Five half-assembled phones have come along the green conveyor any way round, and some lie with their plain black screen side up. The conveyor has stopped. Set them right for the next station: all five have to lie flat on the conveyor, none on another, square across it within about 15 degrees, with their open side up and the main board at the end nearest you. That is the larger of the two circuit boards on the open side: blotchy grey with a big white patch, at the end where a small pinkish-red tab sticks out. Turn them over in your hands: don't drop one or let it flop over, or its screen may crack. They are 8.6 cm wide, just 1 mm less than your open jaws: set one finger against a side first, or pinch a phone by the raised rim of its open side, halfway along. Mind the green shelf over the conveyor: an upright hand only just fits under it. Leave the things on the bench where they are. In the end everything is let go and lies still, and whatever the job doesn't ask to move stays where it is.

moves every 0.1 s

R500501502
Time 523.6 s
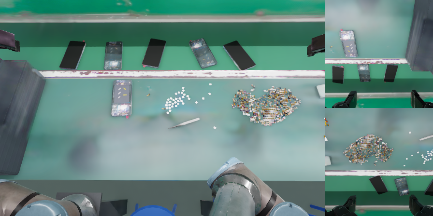C565 R594584324500589546400500501088 L409580325499587550400499501087

R500505508
R500511518499501500500
R498520531498502500500
R494529544497502500500
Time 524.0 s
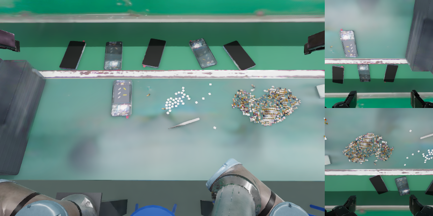C565 R594586328501589546400500502088 L409580325499587550400499501087

R487538558497503500500
R477548569498504500500
R463557579499505499500
R446566584500506499500
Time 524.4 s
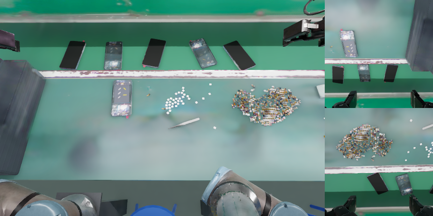C565 R589597343502590544400500505088 L409580325499587550400499501087

R428574586502506499500
R438559565502505499500
R424564561503505500500
R410568554505505500500
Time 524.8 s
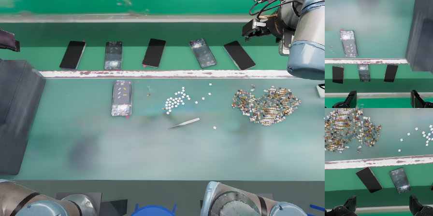C565 R576610359505589545400501509088 L409580325499587550400499501087

R425555541504504501500
R410562537506504501500
R398566529507505502500
R417553520506504502500
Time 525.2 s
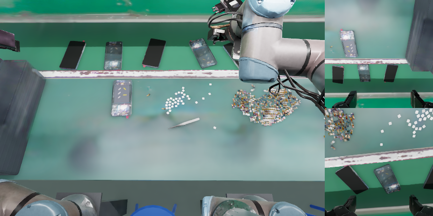C565 R553627371506587549401499513088 L409580325499587550400499501087

R406558513507504503500
R401560505507504504500
R394563497508504505500
R395563489508504505500
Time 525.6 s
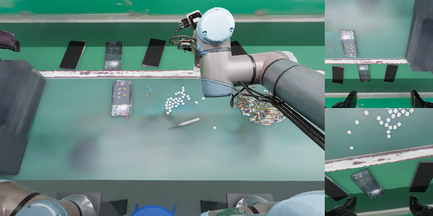C565 R533639373505585553401496516088 L409580325499587550400499501087

R404557483508504506500
R420547481507503505500
R441535483505502504500
R462523488504501503500
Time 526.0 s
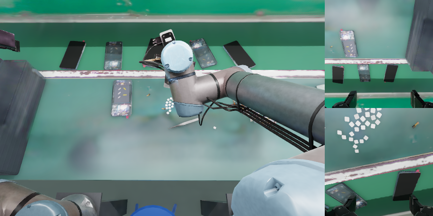C565 R509653369503581558402490518088 L409580325499587550400499501087

R478513493
R489507496
R495504498
R498502499
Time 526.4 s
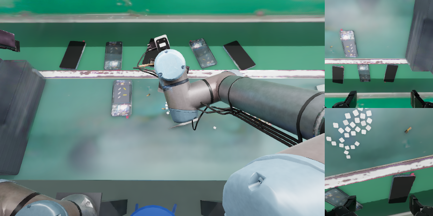C565 R506655368502580560402489518088 L409580325499587550400499501087

hold
hold
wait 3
R498502508
R491507529500501500500
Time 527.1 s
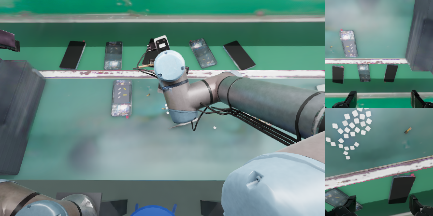C565 R505655367502580560402489518088 L409580325499587550400499501087

R482517558501502500500
R473530588502503501500
R466546611502503501500
R472540592502503501500
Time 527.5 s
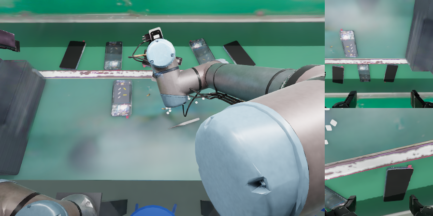C565 R499662385503580560403488520088 L409580325499587550400499501087

R472551597502503501500
R474559594502503501500
R476562589502503502500
R481555573502502501500
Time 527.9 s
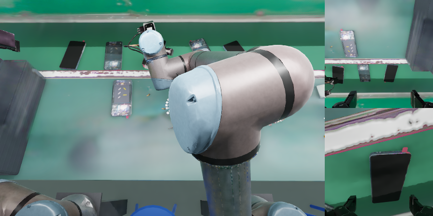C565 R493675408504579561403487522088 L409580325499587550400499501087

R487540550
R493525530
R497513516
R499506508
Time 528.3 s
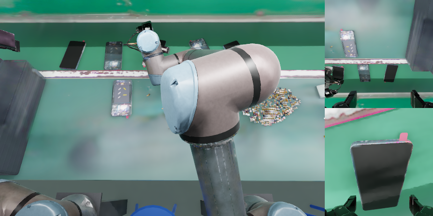C565 R490682417504578562404487523088 L409580325499587550400499501087

R500501504
hold
R501497499
R501497498
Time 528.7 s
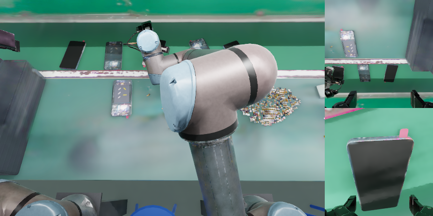C565 R490684418504578562404486523088 L409580325499587550400499501087

R501497497
R501497497
R500498498
hold
hold
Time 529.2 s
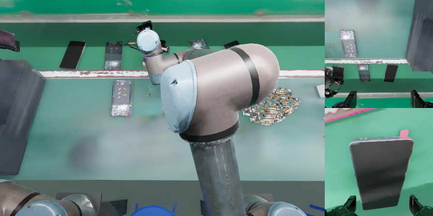C565 R490683418504578562404487523088 L409580325499587550400499501087

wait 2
R500504500
R501508499
R501508499
R501512499
R502513499
R502512499
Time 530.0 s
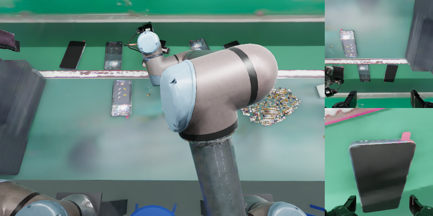C565 R490684417504578562404486523088 L409580325499587550400499501087

R502512499
R502512499
R501511500
R500511500
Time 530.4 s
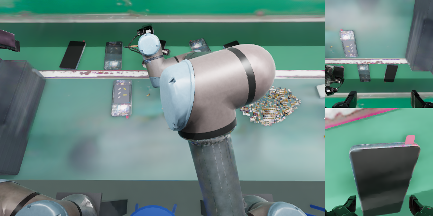C565 R490687417504578562404486523088 L409580325499587550400499501087

R500510500
R499509500
R499507501
R498506501
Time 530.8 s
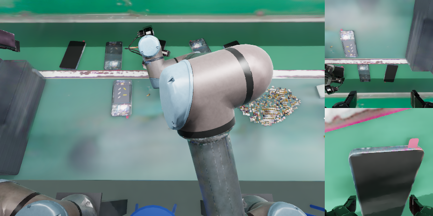C565 R491689417504578562404487523088 L409580325499587550400499501087

R497504501
R496504501
R496503501
R496503501500500498500
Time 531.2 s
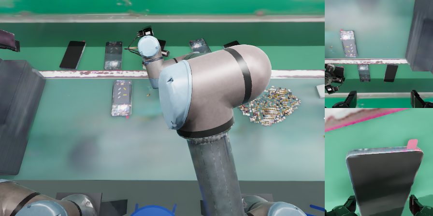C565 R490689417504578562404486523088 L409580325499587550400499501087

R496503501499500497500
R496504501499500496500
R497503501499500496500
R497504501499500496500
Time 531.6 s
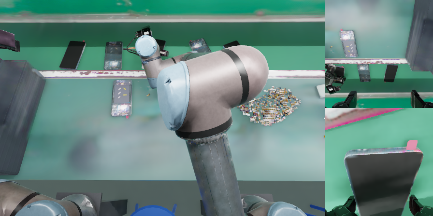C565 R489690418506578562403489523088 L409580325499587550400499501087

R497504501499500495500
R497504501498500494500
R497504500499500495500
R498504500498500494500
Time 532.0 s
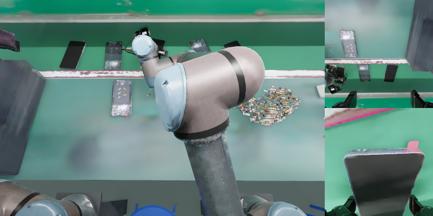C565 R489690418509579561403493523088 L409580325499587550400499501087

R498504500498500493500
R499504500498500493500
R499504500499500495500
R499503500499500496500
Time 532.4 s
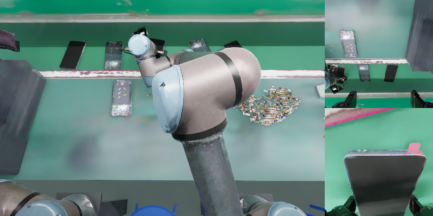C565 R488691418513579560403499523088 L409580325499587550400499501087

R499503500
R499502500
R499502500
hold
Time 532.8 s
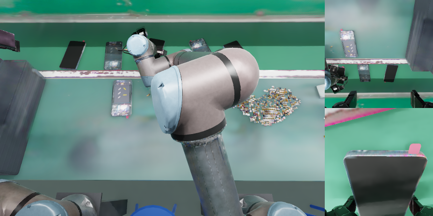C565 R488691418515579560403500523088 L409580325499587550400499501087

hold
hold
hold
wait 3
R501499500500500501482 L503504501499498498500
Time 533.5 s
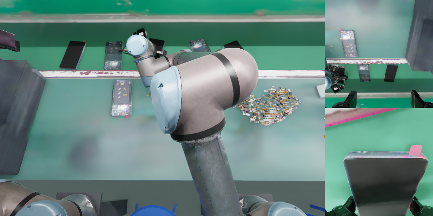C565 R488691418515579560403501523088 L409580325499587550400499501087

R501499500500500501482 L506508502499497497500
R501499500500500500482 L510512503498495495500
L512515504498494494500
R501495500 L513517505498494493500
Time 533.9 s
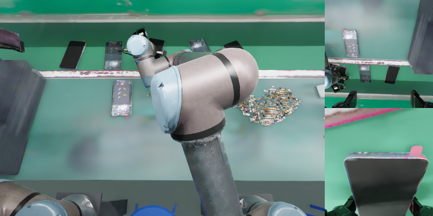C565 R488691418514579559403500523087 L410582325500587549400502497087

R501492500 L514517505498493493500
R501486500 L514518505498493493500
R501482500 L514518505497493493500
R502479500 L514518505497493493500
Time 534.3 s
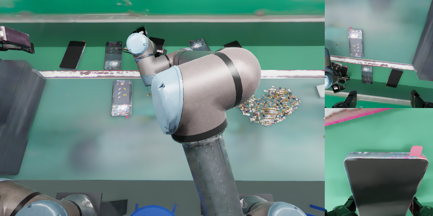C565 R488689418514579559403500523087 L413585326503588548401507492087

R503477500 L514518505497493492500
R504477499497500504490 L514517505497493492500
R505477498494499508490 L514517505498493492500
R505477497490499515490 L514517505498493493500
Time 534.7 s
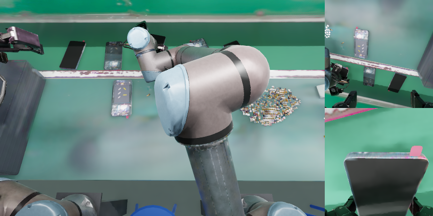C565 R489684418512581558403498523087 L417590328506589546402514485087

R506478496486499520490 L514518505498493493500
R508478495484499524490 L514518505497494493500
R509478494482499526490 L514518505497494493500
R510479494481499527490 L514518505497494493500
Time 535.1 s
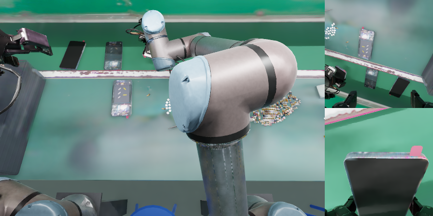C565 R491679417496588547404483523087 L420594329509589544404519480087

R511479493481499528490 L514518505497493493500
R512480493480499528490 L514517505498493492500
R513480494481499528490 L514517505498493492500
R514480494481499528490 L514517505498493492500
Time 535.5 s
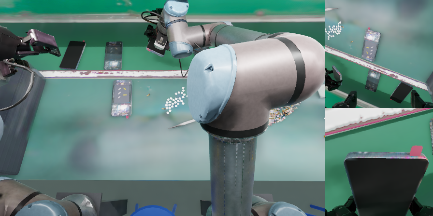C565 R494675415475592532410466527087 L423598330512589543407525474087

R514481494481499528490 L514518505497493493500
R515481494481499528490 L514518505497493493500
R516482493481499529490 L514518505497493493500
R517482493481499529490 L514518505497493493500
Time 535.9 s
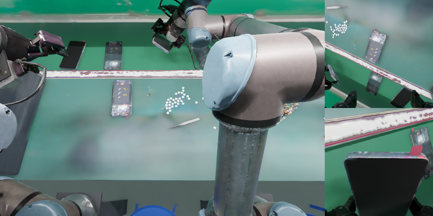C565 R498671413454587516419451533087 L427602331514590542410530468087

R517483493481499529490 L514517505497493493500
R518484494480499528490 L514517505498493493500
R518487493480498528490 L513517505498493493500
R519487494480498528490 L513517505498493492500
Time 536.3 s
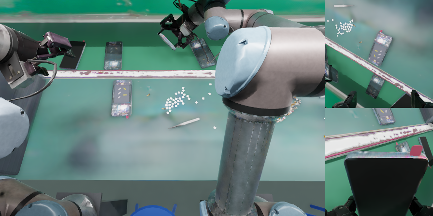C565 R501667411437577504430441540087 L429605332517589541413534463087

R519488494480499528490 L514518505498493492500
R520488494480499528490 L514518505497493492500
R520489494481499528490 L513517504497494493500
R516491496485500522490 L511514503498495495500
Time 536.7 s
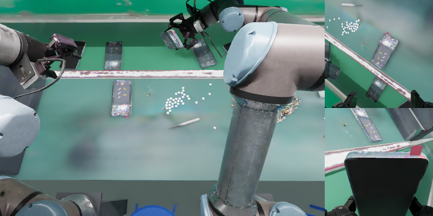C565 R507664409419558490446433551087 L433610334521589541419539457087

R515492496486500520490 L510513503498495495500
R514493496487500519490 L509512503498496495500
R513494496488500517490 L509511503498496495500
R512494496488499517490 L509511503498496495500
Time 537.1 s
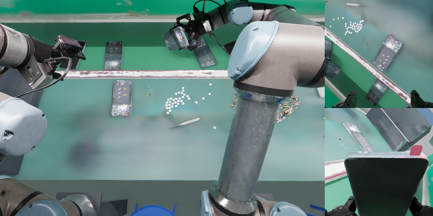C565 R510662408411543484457432559087 L435612334523589540422541453087

R512495497489499516490 L508511503498496496500
R511495497489499516490 L507510503499496496500
R510496497490499514490 L507509502499496497500
R510496497491500513490 L507508502499497497500
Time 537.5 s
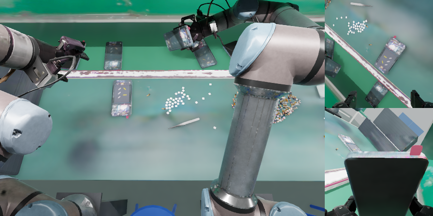C565 R513660407407529480465432565087 L437615335524588540425543450087

R509497498492500512490 L506508502499497497500
R508497498492500511490 L505507502499497497500
R507498498493500510490 L505507502499498497500
R507498498494500509490 L505506501499498497500
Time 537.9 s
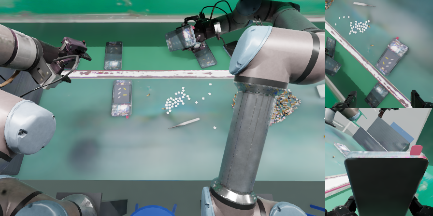C565 R515659406404519478471434569087 L438616336526588540427545448087

R506499498494499508490 L504506501499498498500
R505499499495499507490 L503505501
R504499499496499506490 L503505501
R504499499496500506490 L503504501499499498500
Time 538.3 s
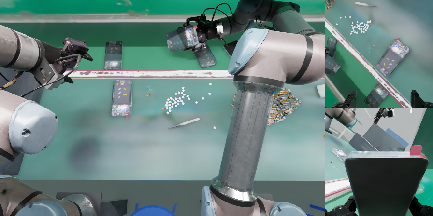C565 R516659406403512477475435572087 L439617336526588540428545447087

R504500498496500505490 L503504501
R504500498496500505490 L503504501
R504500499496500505490 L502504501500498498500
R503500499497499505490 L502504501
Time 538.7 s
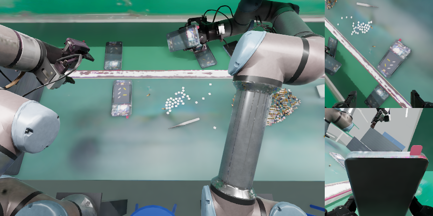C565 R517658406403507477478436574087 L440618336527588540429546446087

R503500499497499505490 L502504501
R503500499497499505490 L502504500499498499500
R503500498497499505490 L503504500
R504500498496500505490 L502504500
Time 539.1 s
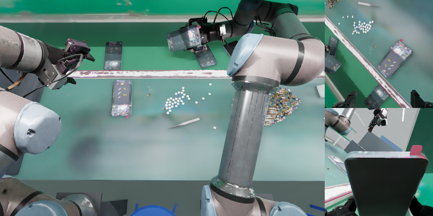C565 R518658406403503477480437575087 L440619336528587540431547445087

R504500498496500505490 L502504501499499499500
R503500499497500504490 L502503501
R502500499498500503490 L502503501
L501502500
